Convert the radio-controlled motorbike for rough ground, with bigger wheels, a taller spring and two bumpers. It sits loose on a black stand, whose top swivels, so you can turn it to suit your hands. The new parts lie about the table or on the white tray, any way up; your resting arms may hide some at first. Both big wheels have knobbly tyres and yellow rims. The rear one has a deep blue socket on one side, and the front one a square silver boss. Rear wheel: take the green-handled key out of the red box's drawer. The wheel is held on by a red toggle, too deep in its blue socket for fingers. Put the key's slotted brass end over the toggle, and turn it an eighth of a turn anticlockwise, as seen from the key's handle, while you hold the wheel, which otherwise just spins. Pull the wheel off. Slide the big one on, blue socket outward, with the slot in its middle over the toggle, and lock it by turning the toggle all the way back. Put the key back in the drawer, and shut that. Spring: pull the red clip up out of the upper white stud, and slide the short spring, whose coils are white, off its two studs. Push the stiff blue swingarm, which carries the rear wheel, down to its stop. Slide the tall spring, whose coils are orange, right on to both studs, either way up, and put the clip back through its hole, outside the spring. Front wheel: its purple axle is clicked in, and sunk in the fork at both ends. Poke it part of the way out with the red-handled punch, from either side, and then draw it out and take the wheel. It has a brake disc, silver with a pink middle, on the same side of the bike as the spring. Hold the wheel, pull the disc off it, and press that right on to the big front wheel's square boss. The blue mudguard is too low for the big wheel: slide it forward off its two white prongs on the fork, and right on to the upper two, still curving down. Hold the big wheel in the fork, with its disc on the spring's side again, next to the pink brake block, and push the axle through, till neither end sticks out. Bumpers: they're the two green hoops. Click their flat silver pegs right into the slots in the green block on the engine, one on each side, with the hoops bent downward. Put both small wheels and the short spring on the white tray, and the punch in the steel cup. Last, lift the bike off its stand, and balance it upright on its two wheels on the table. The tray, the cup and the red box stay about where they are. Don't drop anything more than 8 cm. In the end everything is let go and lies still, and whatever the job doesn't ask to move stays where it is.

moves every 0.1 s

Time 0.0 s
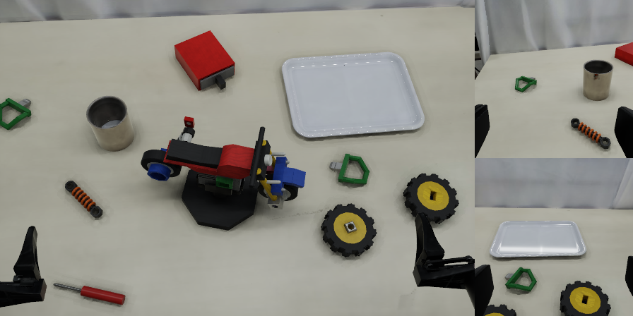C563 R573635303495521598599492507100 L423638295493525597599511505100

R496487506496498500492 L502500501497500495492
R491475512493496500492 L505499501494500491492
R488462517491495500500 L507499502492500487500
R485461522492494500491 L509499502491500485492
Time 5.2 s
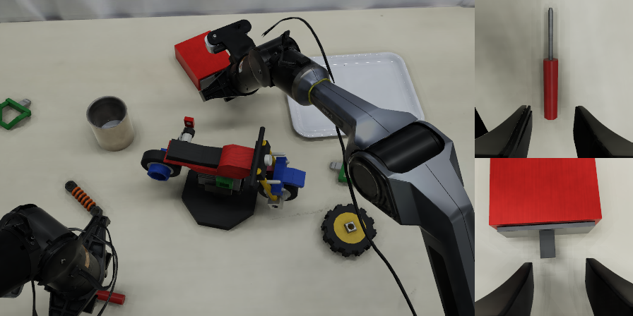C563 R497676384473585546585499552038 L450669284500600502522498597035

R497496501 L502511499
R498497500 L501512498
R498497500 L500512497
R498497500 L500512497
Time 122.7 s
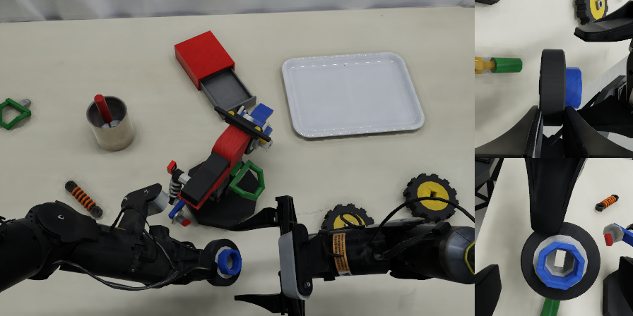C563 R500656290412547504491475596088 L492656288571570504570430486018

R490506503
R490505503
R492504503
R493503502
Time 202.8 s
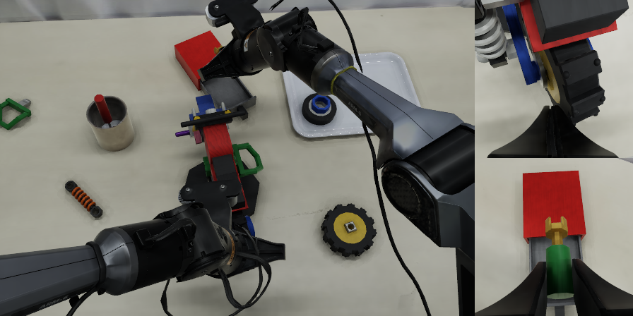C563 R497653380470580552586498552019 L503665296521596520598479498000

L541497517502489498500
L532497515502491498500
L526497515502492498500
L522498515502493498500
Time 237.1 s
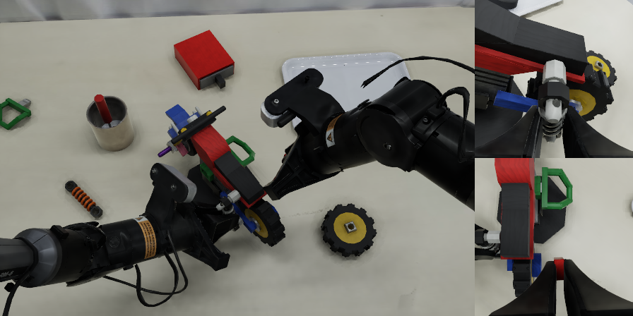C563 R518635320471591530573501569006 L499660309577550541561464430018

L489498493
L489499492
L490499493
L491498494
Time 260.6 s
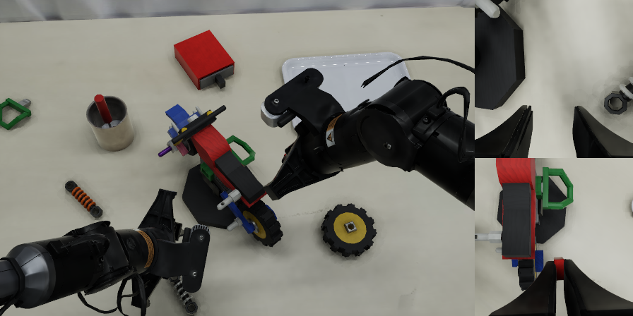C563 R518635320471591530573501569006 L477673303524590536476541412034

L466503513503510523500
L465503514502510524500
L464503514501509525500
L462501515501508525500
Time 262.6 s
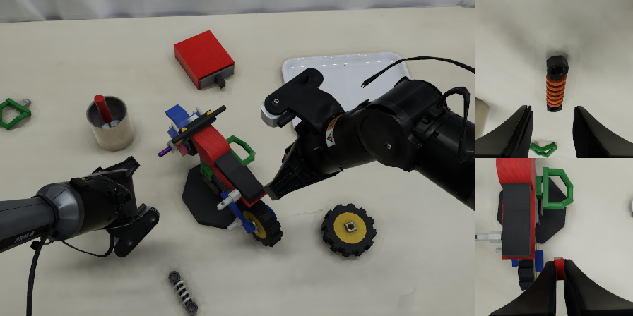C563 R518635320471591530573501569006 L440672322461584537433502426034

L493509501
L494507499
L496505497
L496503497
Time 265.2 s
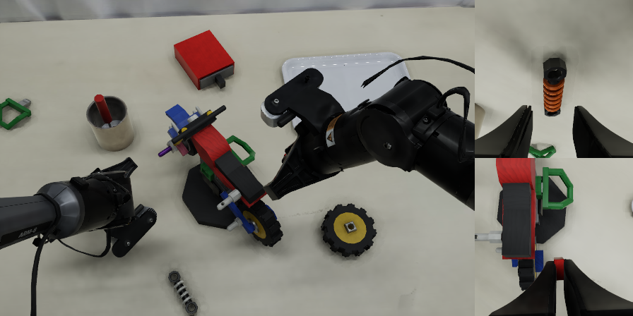C563 R518635320471591530573501569006 L439674322460584537433501426034

hold
hold
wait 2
L497507503
L494512506
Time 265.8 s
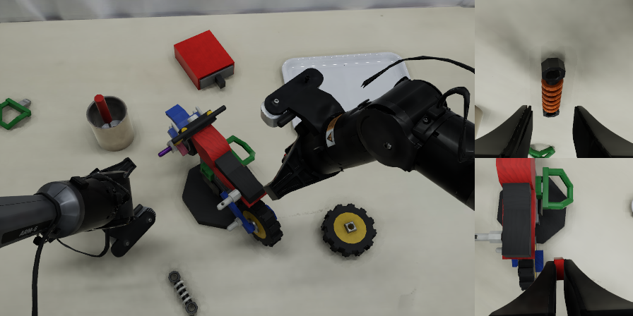C563 R518635320471591530573501569006 L438675322460584537434501425034

L494513507
L495511506
L496510506
L497509505
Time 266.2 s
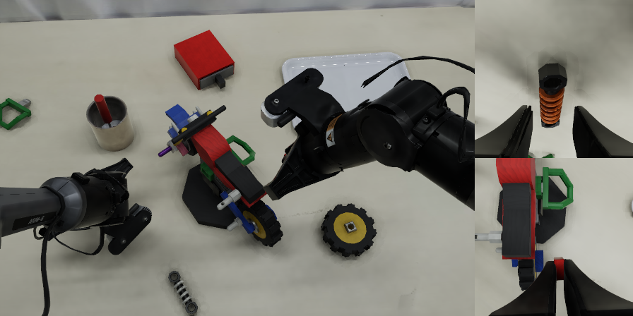C563 R518635320471591530573501569006 L436679324460584536434501425034

L497508504
L498506503
L499507502
L499507502
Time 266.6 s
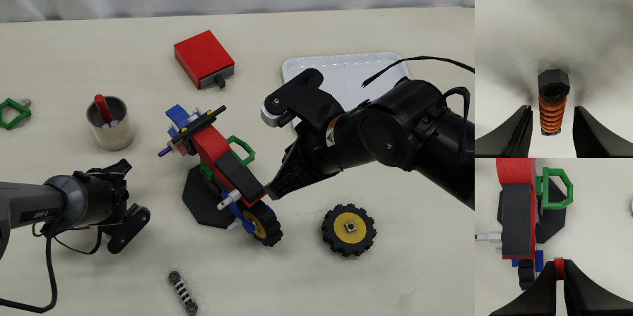C563 R518635320471591530573501569006 L435681325460584537433501425034

L500506501
L500504501500500500466
L500502500500500500466
L500500500500500500481
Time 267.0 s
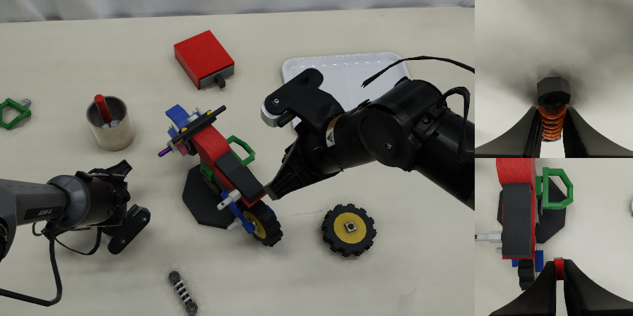C563 R518635320471591530573501569006 L435683325460584537433501425018

L500500500500500500482
L500500500500500500482
L500500500500500500482
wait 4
L500488500
L500475500
L504471499502498496490
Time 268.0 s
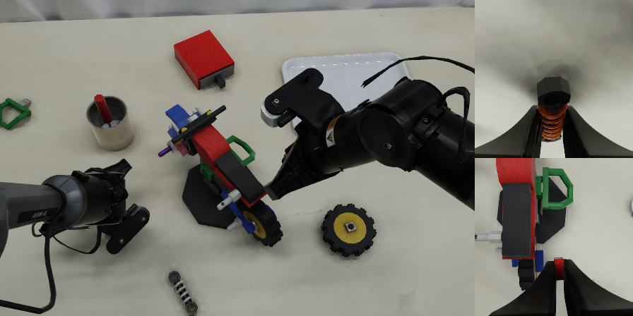C563 R518635320471591530573501569006 L435680325461584536433501426018

L507473500504496493490
L510482500505495490490
L511488501505495489490
L513492500505495487490
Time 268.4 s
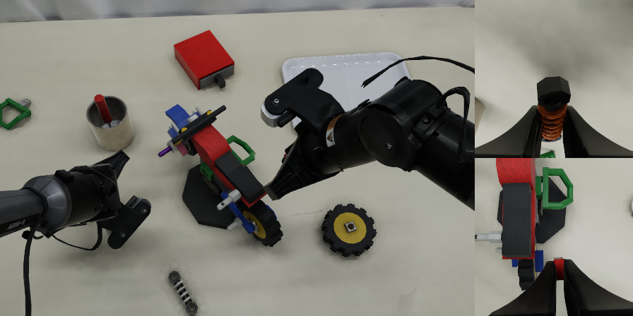C563 R518635320471591530573501569006 L438675325466586539436510423018

L514494499505495486490
L517495498506494483490
L521496497507492480490
L524496496507491477490
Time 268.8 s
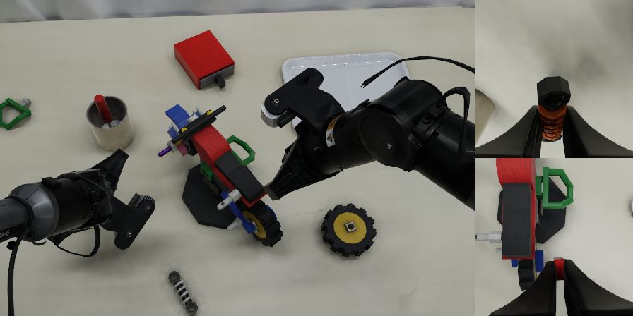C563 R518635320471591530573501569006 L442675324478588542444524420018

L525496496506490476490
L526495496505490475490
L526494495504490475490
L527494495504490475490
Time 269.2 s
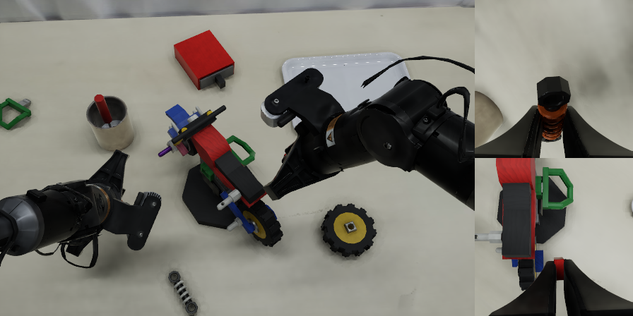C563 R518635320471591530573501569006 L450675321495589545461540417018

L527493494503490476490
L527492494502490475490
L527491494501491476490
L527490493500491475490
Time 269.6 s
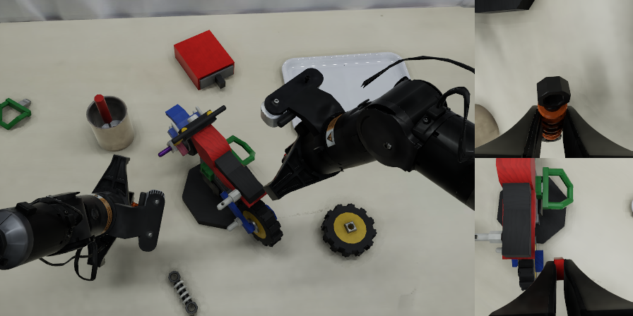C563 R518635320471591530573501569006 L457675319512588546480548414018

L526490492499490475490
L526489492498490475490
L525488492497490475490
L525487492496490475490
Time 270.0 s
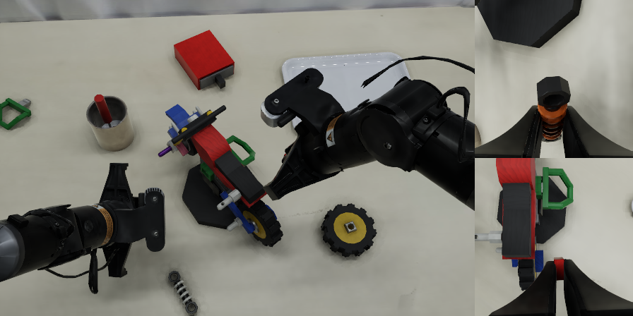C563 R518635320471591530573501569006 L464674315528584546503547412018

L525486491495491475490
L525486490495492476490
L524486490494492476490
L523485490493492477490
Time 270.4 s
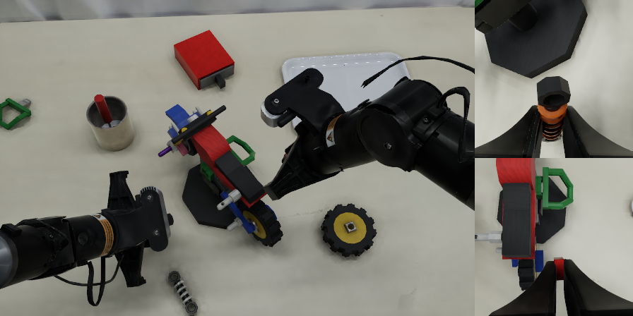C563 R518635320471591530573501569006 L471672311544579544521538410018

L522484490492491476490
L522484490492491476490
L521483489492492477490
L520483490491492477490
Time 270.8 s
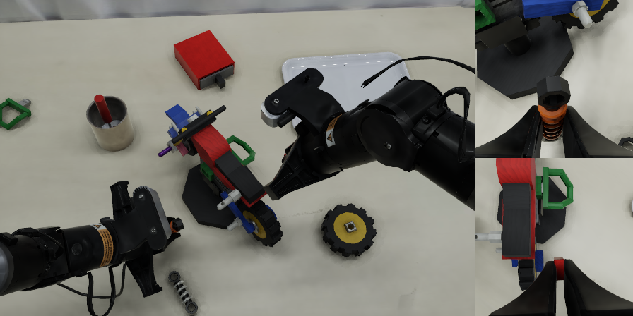C563 R518635320471591530573501569006 L477669307557571541537522410018

L519483490489492478490
L518483491489492478490
L517484490488492478490
L516484489487493478490
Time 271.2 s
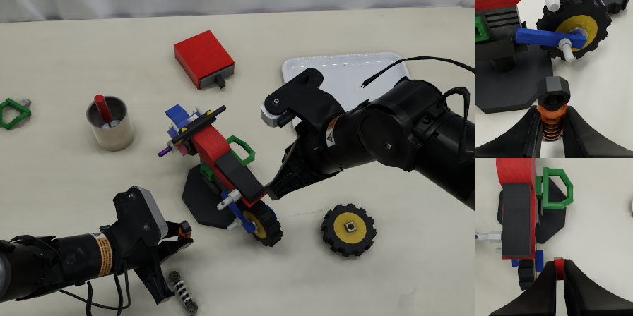C563 R518635320471591530573501569006 L483666303569562538547502412018

L516484490485492478490
L517485495487493481490
L517487499489494484490
L512490502493496489490
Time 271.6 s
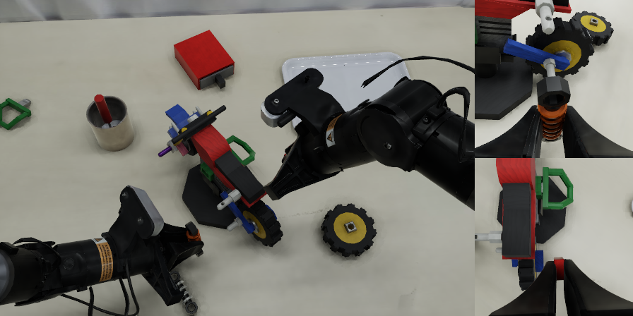C563 R518635320471591530573501569006 L487663301577554535552480417018

L512492505497498493490
L512492507500499496490
L512492509501499496490
L512493510501499497490
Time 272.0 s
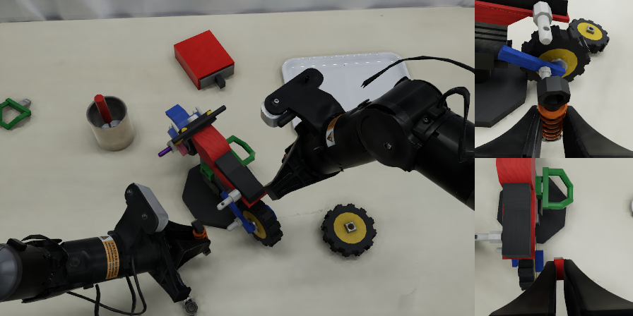C563 R518635320471591530573501569006 L489662302578552535552477418018

L511494510
L511493510
L509495508
L506496507
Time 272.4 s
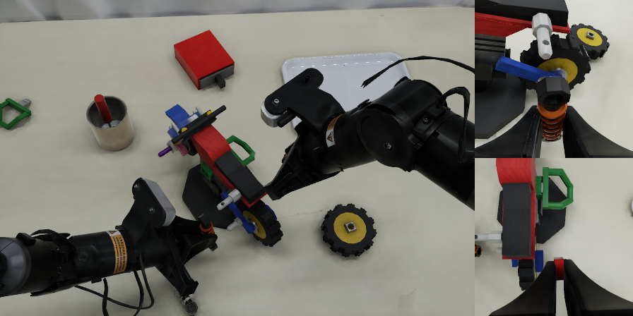C563 R518635320471591530573501569006 L492662303578552534552476418018

L504496505
L503496505
L503495505
L503495505
L503495505
L503495505
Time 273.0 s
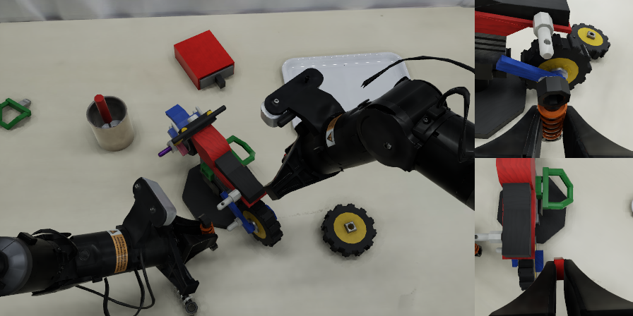C563 R518635320471591530573501569006 L492662303578552535552476418018

L503495505
L503496504
L502497503
L502496503
L502497503
L502497503
L502497503
L502497503
L502497503
L502497502
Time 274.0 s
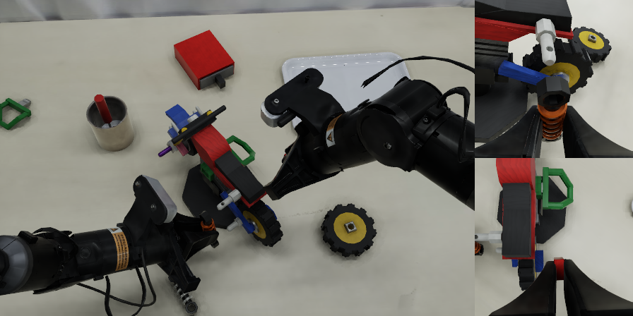C563 R518635320471591530573501569006 L492661304578551535552476418018

L502498501
hold
hold
hold
L504499503
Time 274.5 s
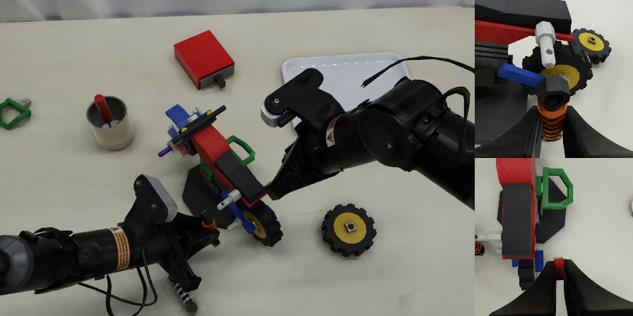C563 R518635320471591530573501569006 L492661305579551536552476418018

L507499506
L509499507
L509500508
L509501508
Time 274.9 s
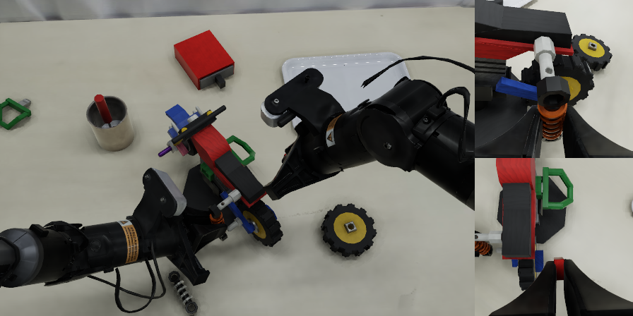C563 R518635320471591530573501569006 L495661307579550536552477418018

L509501508
L509500507
L508499507
L507499506
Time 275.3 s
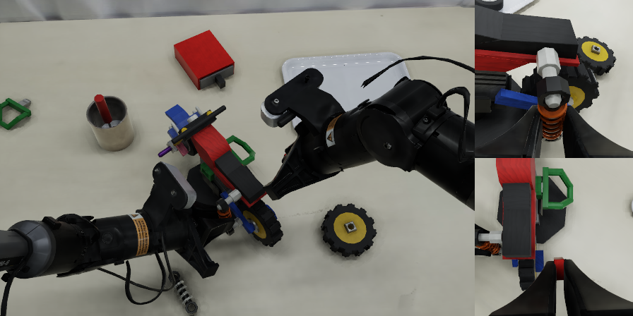C563 R518635320471591530573501569006 L498661309579551535552477418018

L507499505
L507499506
L507499506
L504499504
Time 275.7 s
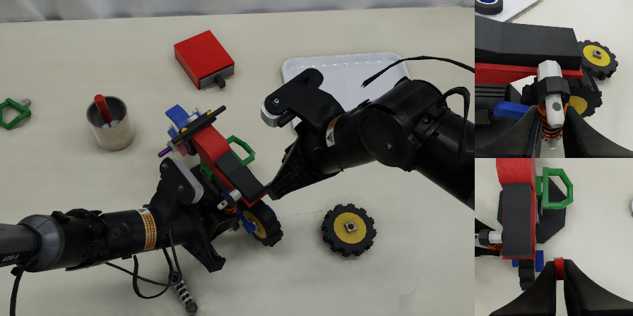C563 R518635320471591530573501569006 L500661311579551535552477418018

L502499502
hold
hold
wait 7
L500499501500500499520
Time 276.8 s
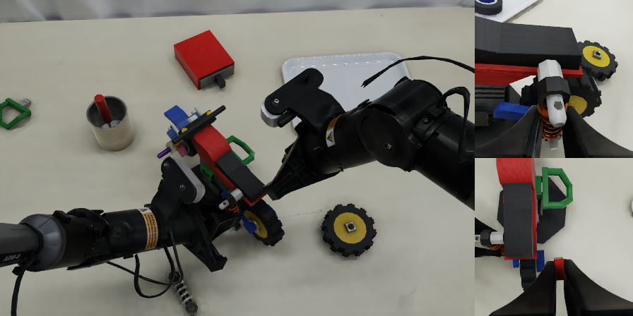C563 R518635320471591530573501569006 L500661311579551535552476418020

L500499501500500499520
L500499501500500499516
L499501498
L499502497
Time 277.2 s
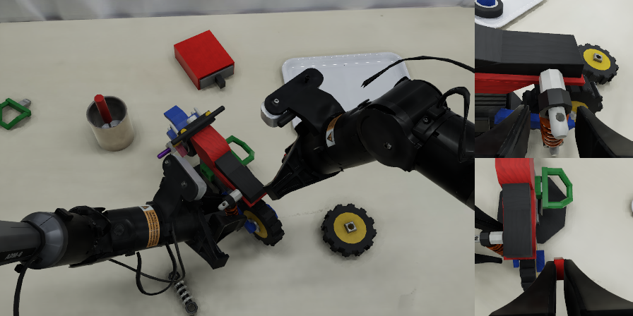C563 R518635320471591530573501569006 L501661312579550536552476418038

L499501497
L498501497
L498500497
L499500497
R485500495 L492497494
R471501490 L486493491
R463502488 L482491489
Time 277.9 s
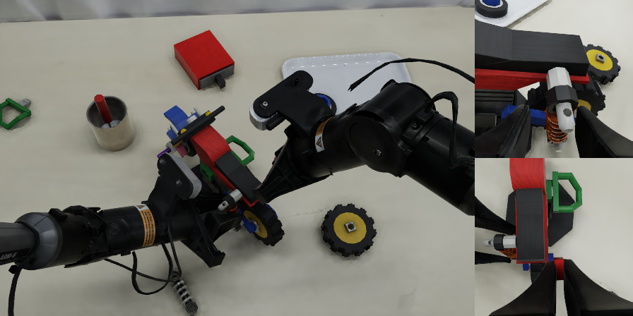C563 R513634318470591530573501569006 L499660312578550537553476419038

R463504487 L481490486
R468505488 L482491486
R472504489 L484492487
R477504491 L487494488
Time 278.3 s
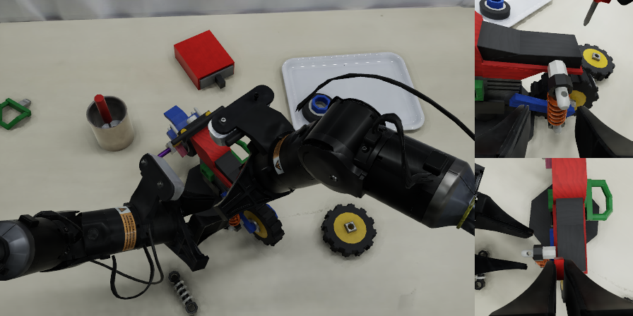C563 R503635313471591530573501569006 L494656310579550536553476419038

R481503493 L489496489
R488503496 L492498490
R491506497 L495500491
R493509497 L496501492
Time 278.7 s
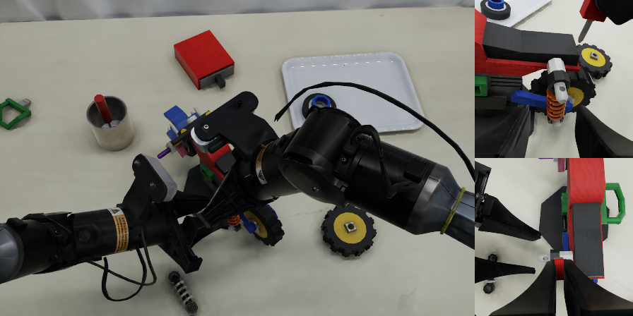C563 R499635311471591530573501568006 L493655309579550536553476419038

R493510497 L497501493
R493511498 L497501493
R493512498 L497501493
R493513497 L497500493
